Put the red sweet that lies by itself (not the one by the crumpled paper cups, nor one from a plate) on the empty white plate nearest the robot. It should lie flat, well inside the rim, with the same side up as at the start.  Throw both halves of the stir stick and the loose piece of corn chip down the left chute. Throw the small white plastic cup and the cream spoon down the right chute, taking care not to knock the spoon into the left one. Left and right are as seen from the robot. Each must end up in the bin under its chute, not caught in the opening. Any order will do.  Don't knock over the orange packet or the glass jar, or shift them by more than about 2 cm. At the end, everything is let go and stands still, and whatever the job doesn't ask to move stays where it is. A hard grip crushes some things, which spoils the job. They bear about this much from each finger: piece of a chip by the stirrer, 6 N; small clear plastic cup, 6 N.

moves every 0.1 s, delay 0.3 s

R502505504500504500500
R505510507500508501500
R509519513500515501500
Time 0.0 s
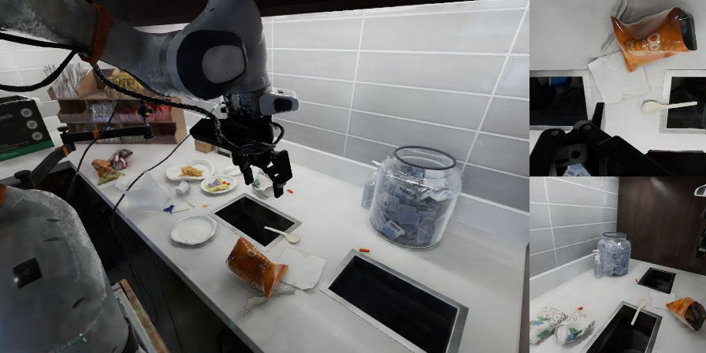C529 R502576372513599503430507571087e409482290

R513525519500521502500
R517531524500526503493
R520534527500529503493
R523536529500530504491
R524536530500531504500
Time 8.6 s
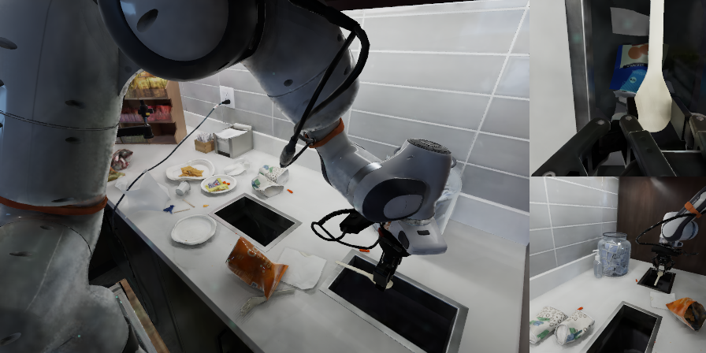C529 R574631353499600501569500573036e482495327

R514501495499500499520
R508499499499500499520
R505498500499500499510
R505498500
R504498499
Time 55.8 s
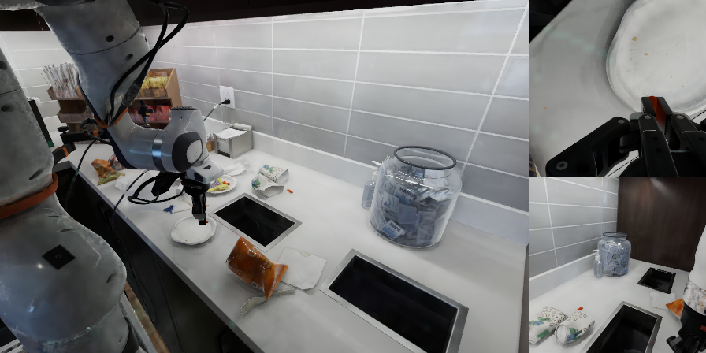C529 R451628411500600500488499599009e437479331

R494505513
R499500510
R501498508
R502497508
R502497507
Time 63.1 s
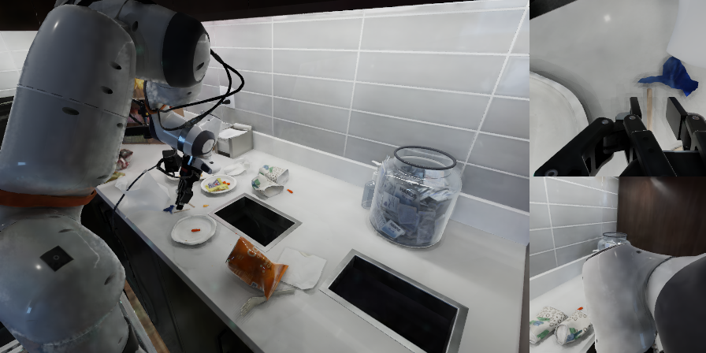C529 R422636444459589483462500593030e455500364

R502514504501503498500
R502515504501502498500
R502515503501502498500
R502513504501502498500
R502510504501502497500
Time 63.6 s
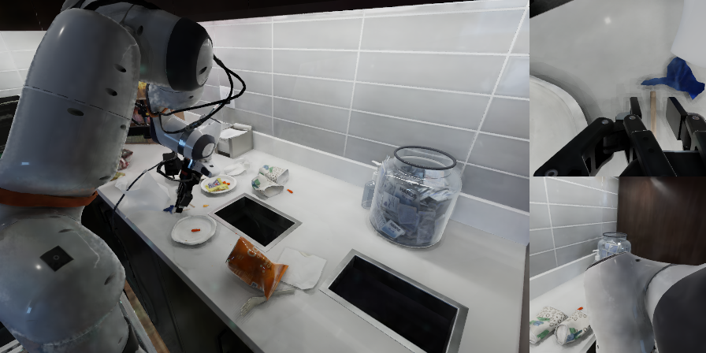C529 R422638444458589483463500593030e456502365

R502508504501501497500
R502507504501501497500
R500500500500500500500
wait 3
R501502502501501499500
R503503505501501497500
R503503505501501497471
R502503505501501497471
R502503504501501497475
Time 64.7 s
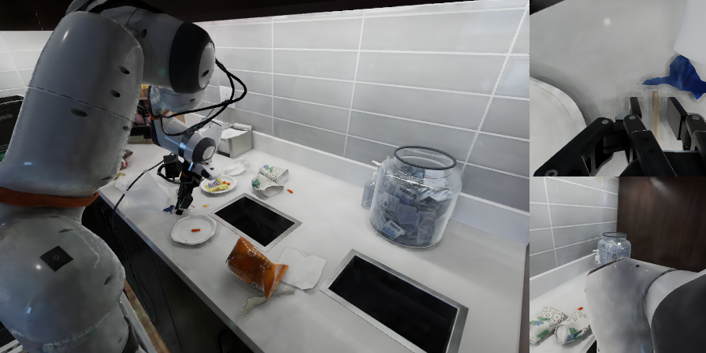C529 R422640444457589483464500593030e456502366

R502504503501501497484
R502504502500501498494
R502504502
R502504502
R502504502
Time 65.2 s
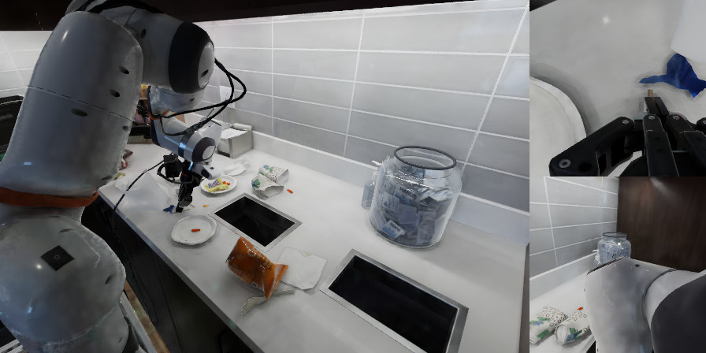C529 R422640444458589484464500593004e456502366

R502504501
R502503501
R502504501
R502503501
R502504501
R502504501
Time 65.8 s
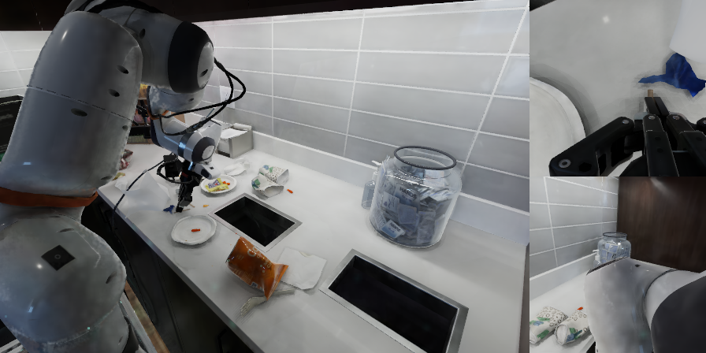C529 R422640445458589484464500593004e455502366

R502504501
R502504501
R502504501
R502504500
R502504500
R502504500
R502504500
R502504500
R503491500
R503479500
R522469496501504498496
R540461491501507498496
R562464486500512497496
R577471480500516496496
R584483482500520495496
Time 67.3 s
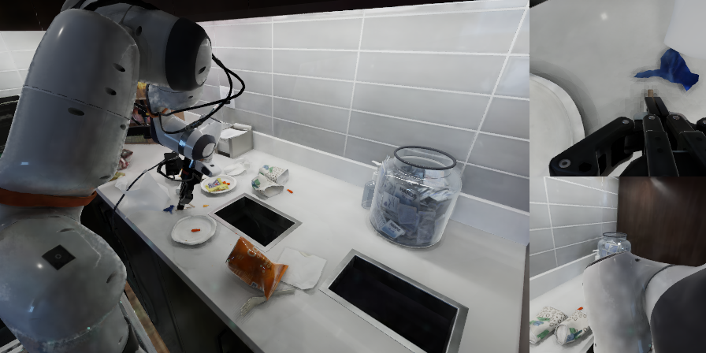C529 R426636447459590487467499594004e455500364

R584492485500523494496
R579500492500524493496
R574504497500525492496
R563505500500523493496
R555505502499520493496
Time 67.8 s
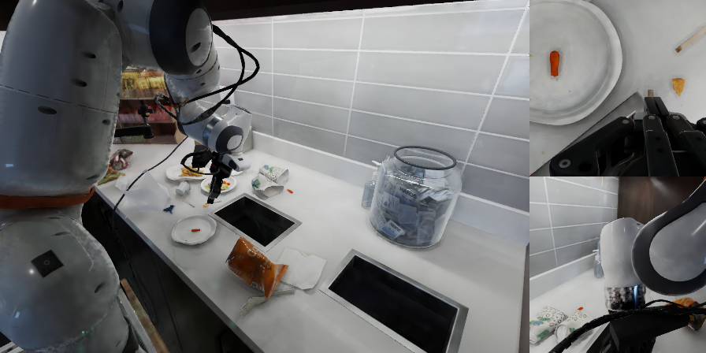C529 R455631444464593496489500599004e458495357

R543504503499516495496
R534504505499512496496
R521504505499507498528
R510504504499503499528
R504503503499501499526
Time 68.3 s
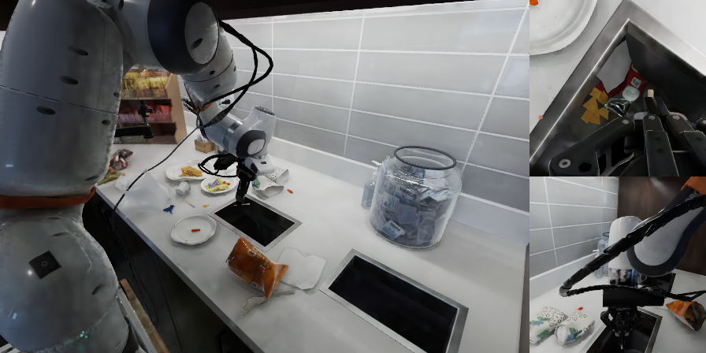C529 R480633444473596505517500598004e461496355

R502502502499500499516
R501502502500500499508
R501502502
R500502501
hold
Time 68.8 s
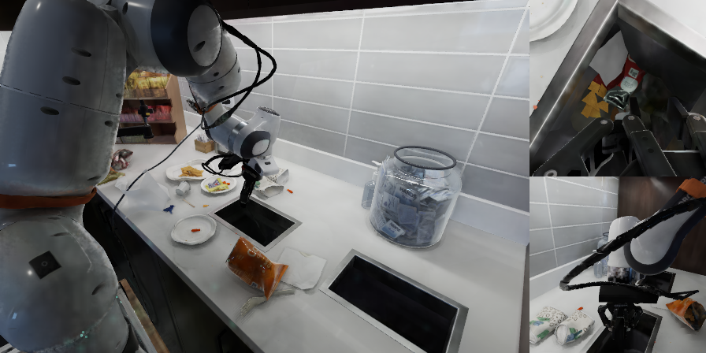C529 R482633445474596505520500598032e462497356

hold
hold
hold
hold
hold
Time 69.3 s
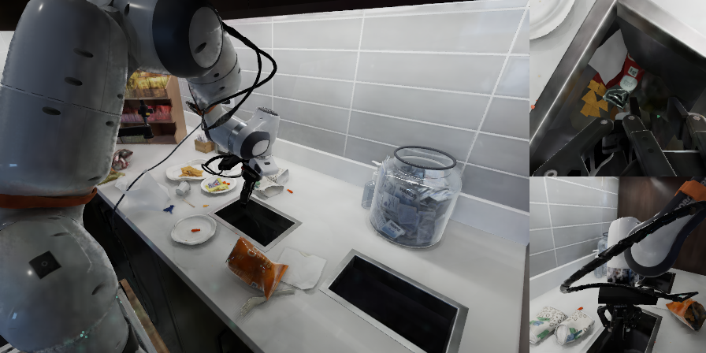C529 R482634445475597505520500598032e462497356

hold
hold
hold
hold
hold
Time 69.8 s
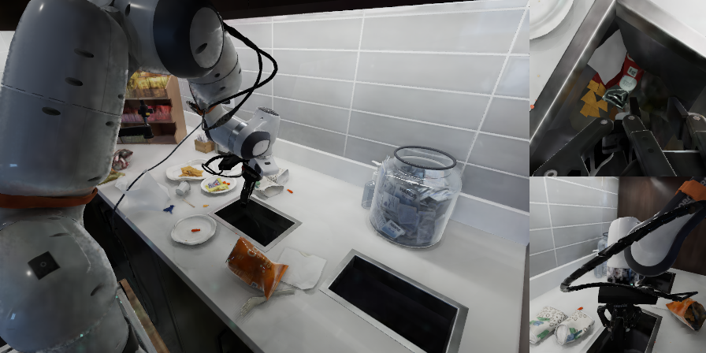C529 R482634445475597506521500598032e462497356

R487498502500504502500
R474497504500508504500
R452494508501515507500
R434492510503520509500
R420490510504524510500
R413486508504527509500
R413487506504527509500
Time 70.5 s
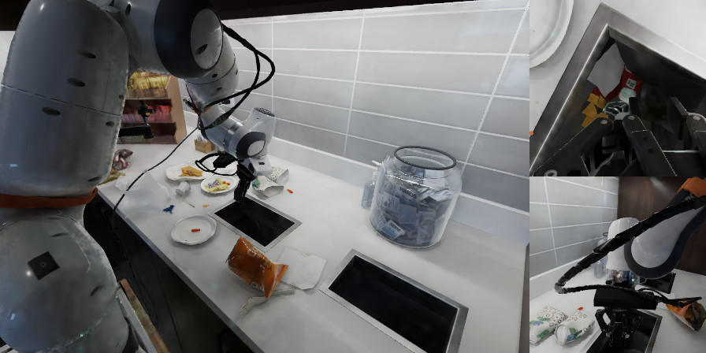C529 R475634448471595508528500596032e461497356

R415489504505527508500
R428497504505523508500
R441506503504519507500
R460512503503514505500
R473517504503510504500
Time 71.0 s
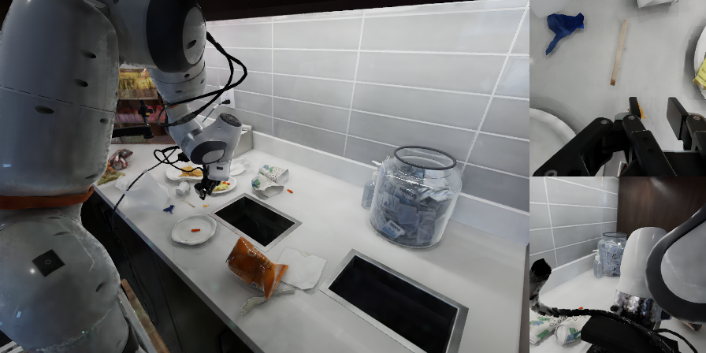C529 R438631457462588528559500581032e455495357

R486515502502505502500
R495512500501503502500
R501506501
R503502502
R503500501
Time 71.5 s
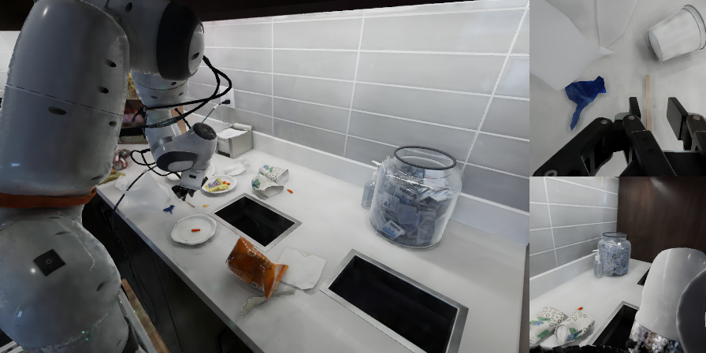C529 R426635458462586535569501573032e454496360

R501501500
hold
hold
hold
hold
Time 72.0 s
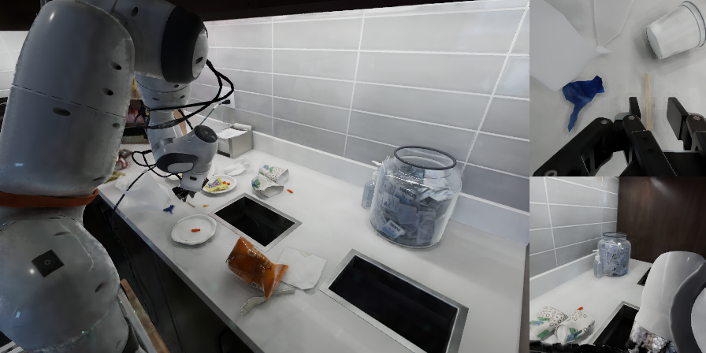C529 R427635458462585536569501572032e455497361

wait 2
R500502501
R499505501
R498508502
R498510502
R498510502
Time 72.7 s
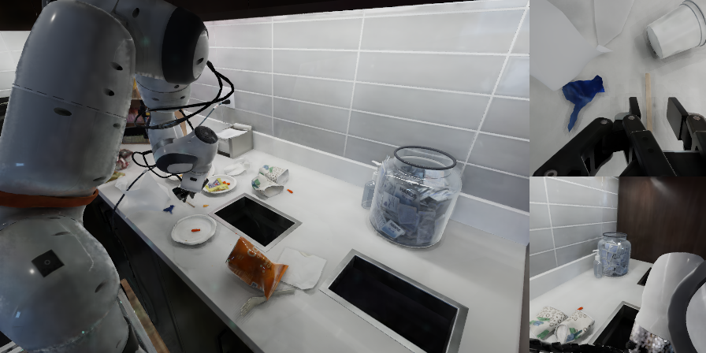C529 R427636458462585536569501572032e455498361

R498510502
R498509502
R499509501
R499510501
R499509501
